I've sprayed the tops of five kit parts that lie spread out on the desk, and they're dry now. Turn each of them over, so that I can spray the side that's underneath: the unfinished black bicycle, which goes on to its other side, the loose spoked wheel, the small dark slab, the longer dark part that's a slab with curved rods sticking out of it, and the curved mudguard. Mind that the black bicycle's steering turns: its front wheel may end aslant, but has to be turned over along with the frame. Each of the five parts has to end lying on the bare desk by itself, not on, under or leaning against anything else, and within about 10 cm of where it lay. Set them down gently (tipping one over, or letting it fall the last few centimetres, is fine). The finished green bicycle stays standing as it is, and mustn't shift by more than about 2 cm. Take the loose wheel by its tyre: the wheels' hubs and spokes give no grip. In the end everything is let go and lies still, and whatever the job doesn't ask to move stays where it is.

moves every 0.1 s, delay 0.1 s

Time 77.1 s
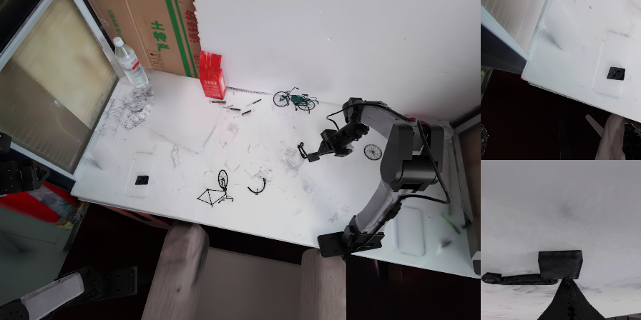C568 R570706343453587485527498404000 L369639302495589545599499514094

R500493499
R500498499
hold
hold
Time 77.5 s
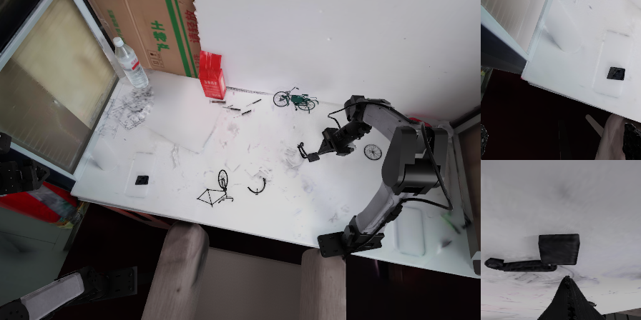C568 R570704342453587486527498404000 L369639302495589545599499514094

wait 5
R506494502500502500528
R512486504500504500528
R518479504500505500540
R522476502499507500528
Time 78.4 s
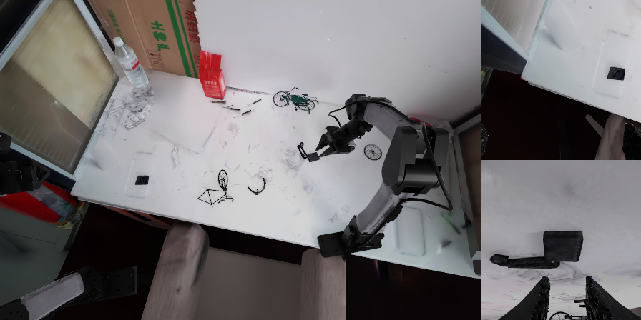C568 R571701344453587487526500403038 L369639302495589545599499514094

R517482498499505500517
R509489495498503500500
R503495494
R502497496
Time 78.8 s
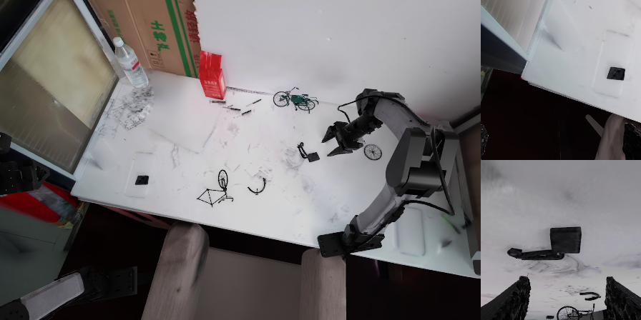C568 R575697345453587489522499402055 L369639302495589545599499514094

R502498497
R502498498
R502498498
R502499499
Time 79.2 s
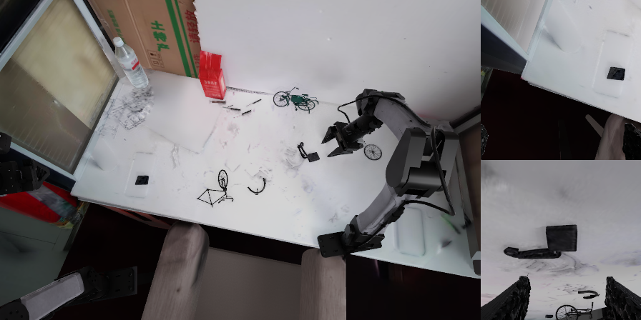C568 R575697344453587488522498402055 L369639302495589545599499514094

R502499500
hold
hold
hold
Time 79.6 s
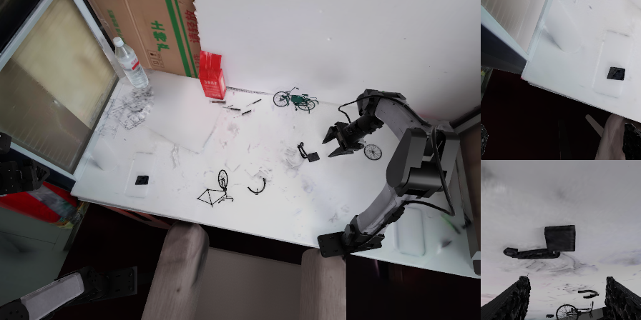C568 R575697344453587488522498402055 L369639302495589545599499514094

hold
R494505500
R488511499500498500500
R482519499500497500500
R479527499500497500500
R481530501500497500500
R485531503
R490531504
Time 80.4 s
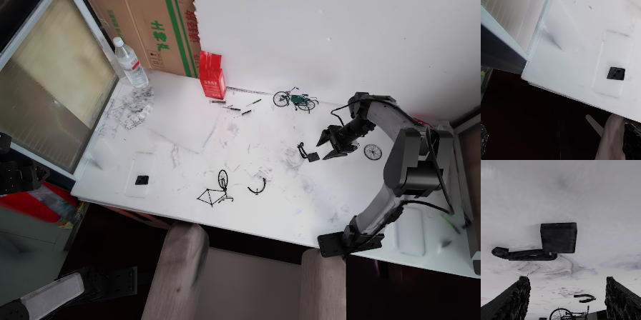C568 R570701343454588487526500404055 L369639302495589545599499514094

R492533502
R493534501
R494534500
R494531500
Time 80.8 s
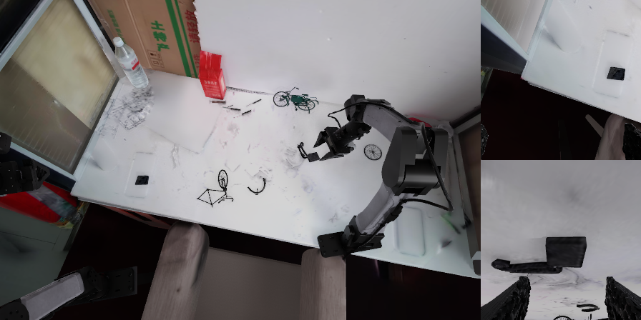C568 R570706344454588488526501403055 L369639302495589545599499514094

R494527500
R494523499
R494521498
R494520497497501501495
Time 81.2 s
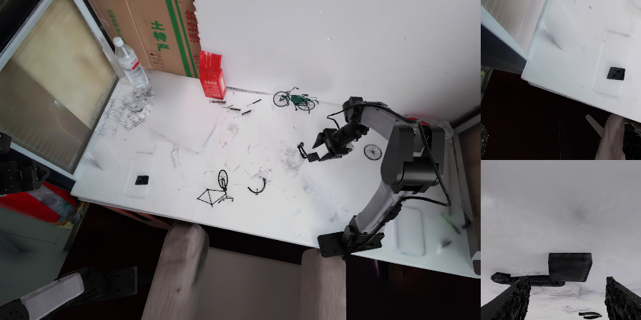C568 R570708344454588489526502403055 L369639302495589545599499514094

R494519496497501501495
R494519496496500501490
R494518496496500501490
R495515497497500501490
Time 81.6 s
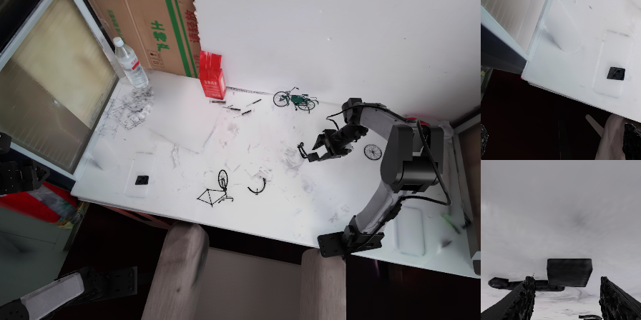C568 R569711344454588488526500404043 L369639302495589545599499514094

R496508498499501501490
R498503500500501501490
R499503498499500500490
R500503498499500500490
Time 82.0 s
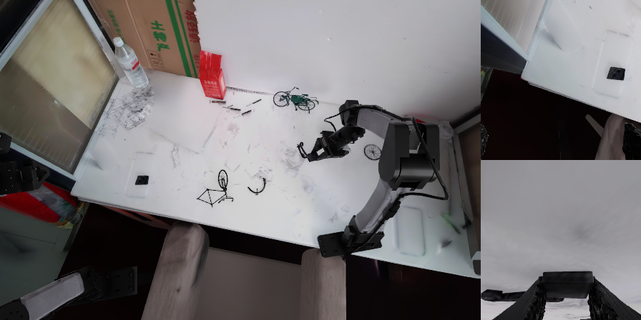C568 R568712344453587487525500403031 L369639302495589545599499514094

R500503498499499499490
R500503498499499499495
R500503498499499499495
R500497498499499499495
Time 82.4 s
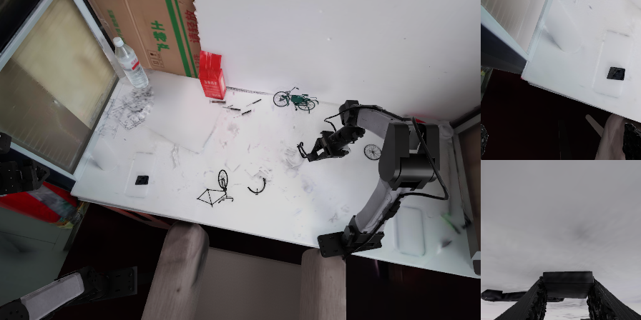C568 R568712344453587487525500403031 L369639302495589545599499514094

R500491498499499499505
R500480499
R501469499
R501470499
R503473501
R503477500
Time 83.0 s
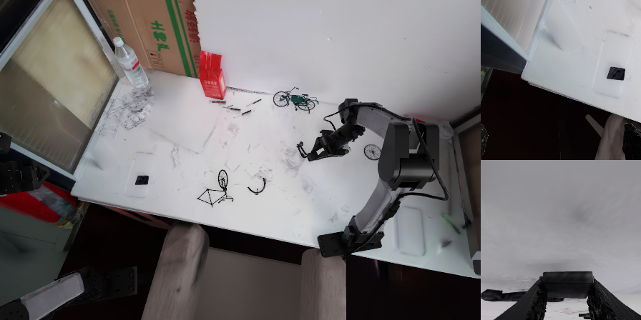C568 R567710343453587485526497403031 L369639302495589545599499514094

R503478501
R503479502
R503479503503500500500
R502481503503500500500
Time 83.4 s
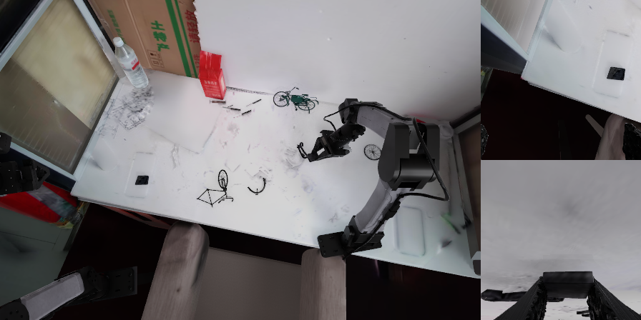C568 R568708343454587484526496403031 L369639302495589545599499514094

R502486502
R501494500
hold
hold
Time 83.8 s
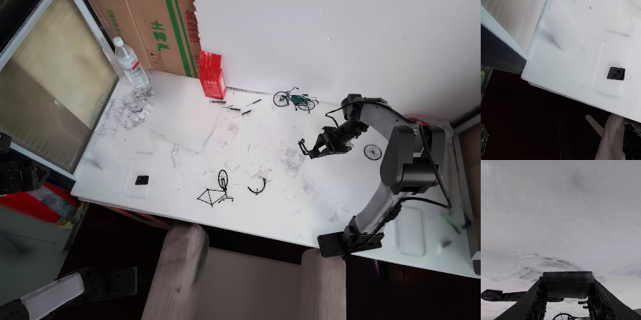C568 R568704343454587486526498403031 L369639302495589545599499514094

hold
hold
hold
hold
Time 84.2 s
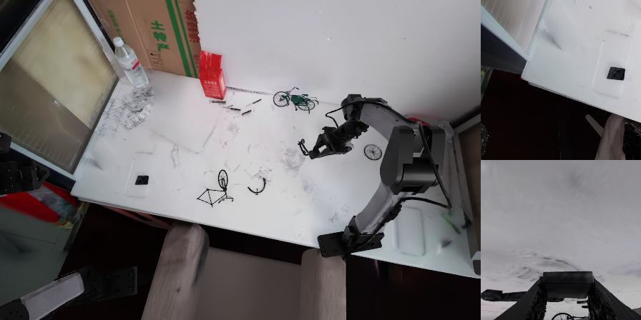C568 R568704343454587486526498404031 L369639302495589545599499514094

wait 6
R501500501504499495500
R501498501508498490500
R502496501512496484500
R501493501516495480500
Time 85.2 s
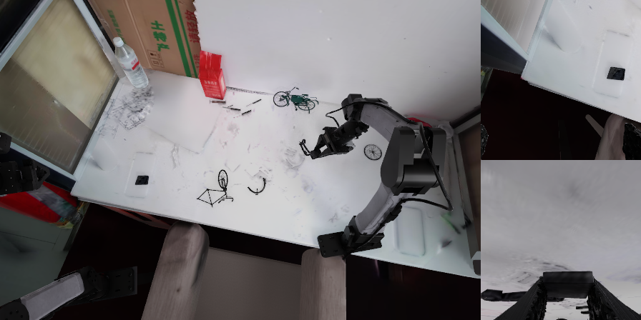C568 R569704343460591488529500404031 L369639302495589545599499514094

R502493503517495478500
R505495505518496477500
R507497507518496476500
R508497507519497476500
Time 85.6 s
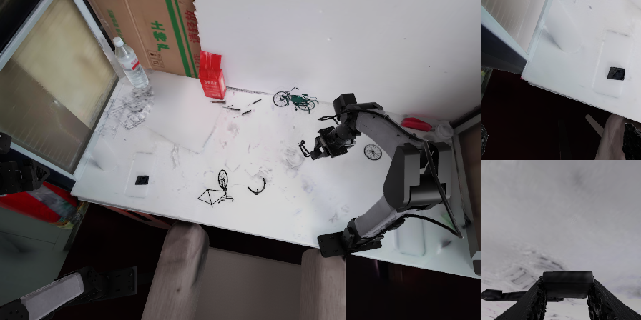C568 R568701342480598500538508408031 L369639302495589545599499514094

R508496509519497476500
R509494510520497476500
R509493512521497476500
R509493511522497476500
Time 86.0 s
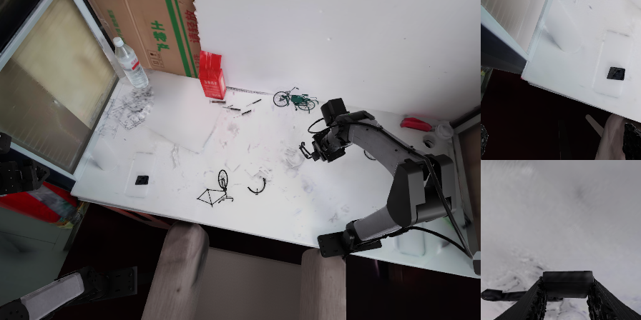C568 R569700341501599514548512413031 L369639302495589545599499514094

R509492512523497476500
R509491513523497476500
R509489515524497476500
R509488515525498476500
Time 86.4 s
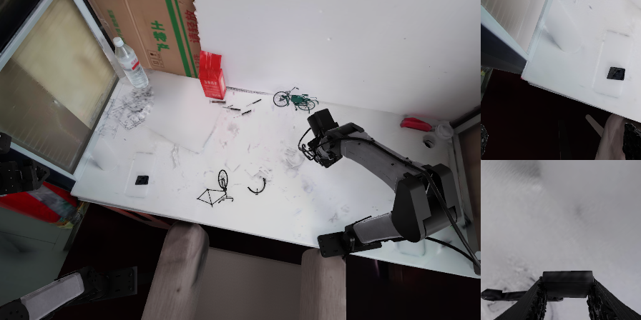C568 R570700341521593530558512420031 L369639302495589545599499514094

R509487514525498477500
R508486514526497477500
R508485514526497478500
R507484514526496477500
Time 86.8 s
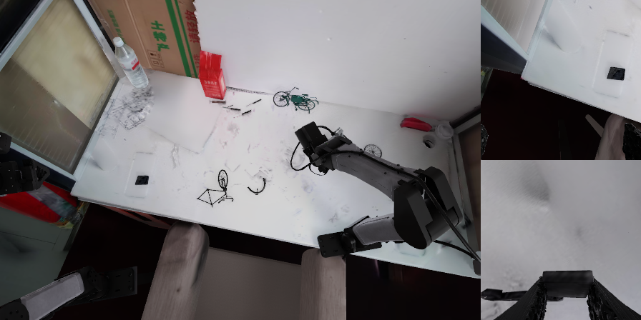C568 R572700341538580546567511426031 L369639302495589545599499514094

R506483514526496477500
R505483514527495477500
R504484512526495477500
R504486511526495477500
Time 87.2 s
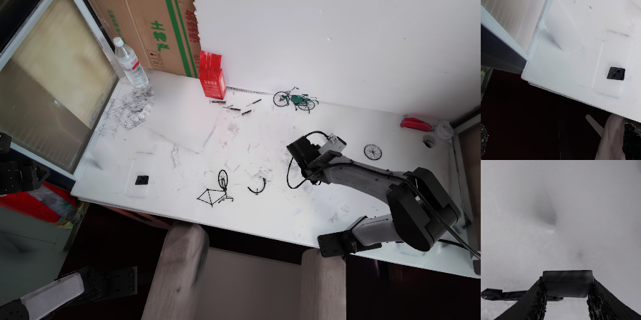C568 R574699342549561563575509434031 L369639302495589545599499514094

R503487511524495478500
R502488510523496479500
R500487509521497483500
R498487508520497486500
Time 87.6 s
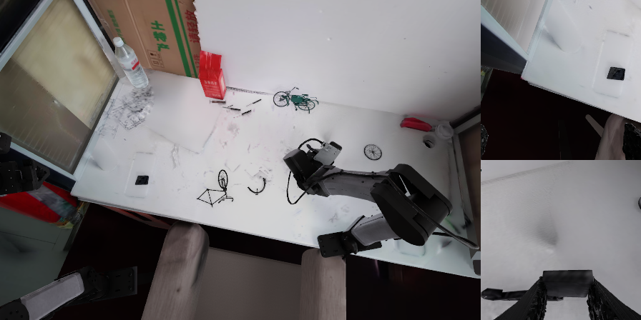C568 R575700343554540574581501441031 L369639302495589545599499514094

R498487506519498489500
R498488505517499490500
R498488504516499492500
R498488503515499494500
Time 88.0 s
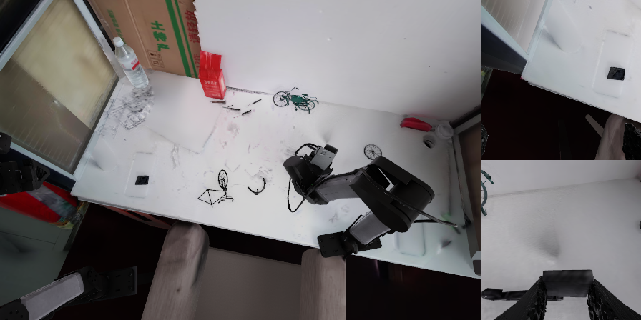C568 R575700345554526580583496445031 L369639302495589545599499514094

R499490502514500496500
R498492501512500497500
R498494500511500498500
R499496498509500499500
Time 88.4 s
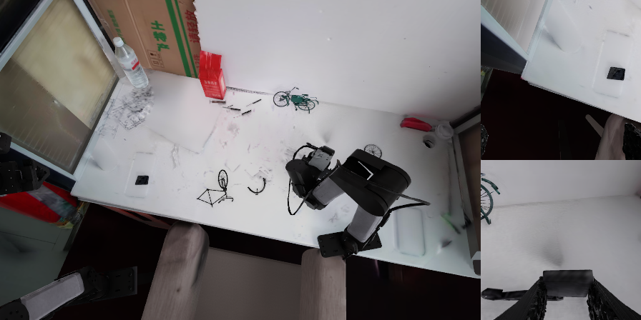C568 R575700346554517582584495446031 L369639302495589545599499514094

R500496497508500500500
R500495496506500500500
R500495496505500501529
R500495496504500501529
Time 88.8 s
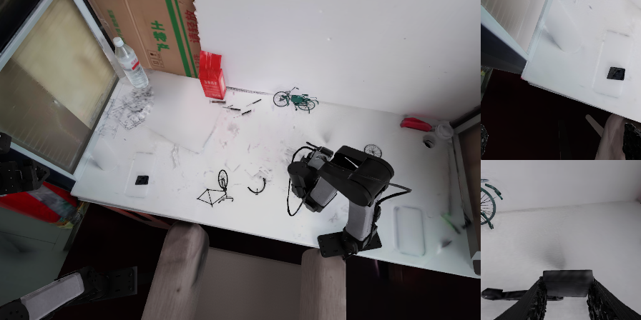C568 R575700346554513583584496446042 L369639302495589545599499514094

R500496495504501501517
R501497495503501501500
R501497496503501501500
R502497497503501502500
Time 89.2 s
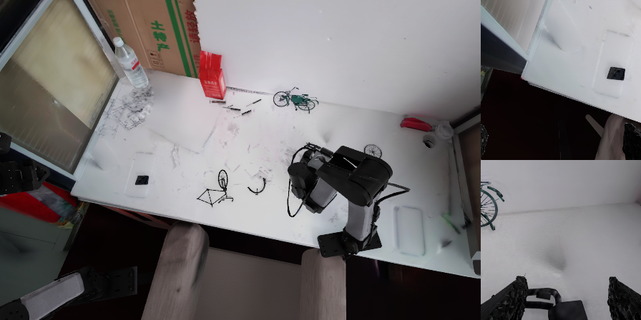C568 R575700345554512583584496446059 L369639302495589545599499514094

R501498499
hold
hold
hold
